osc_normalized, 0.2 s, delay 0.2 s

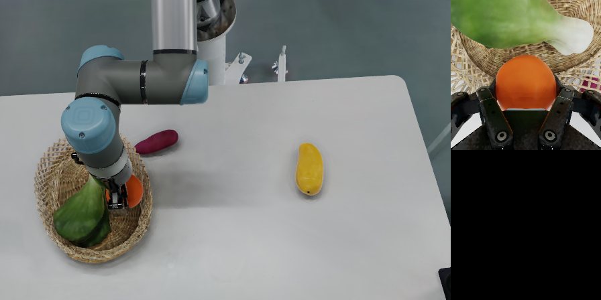R 600 116 70, -1 -1 -100, -87 -49 1, 71. Camera 845 447 956, -42 -17 -89, -39 92 1

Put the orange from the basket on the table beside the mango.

[0.000, 0.001, 0.074, 0.000, 0.000, 0.000, 0.30]
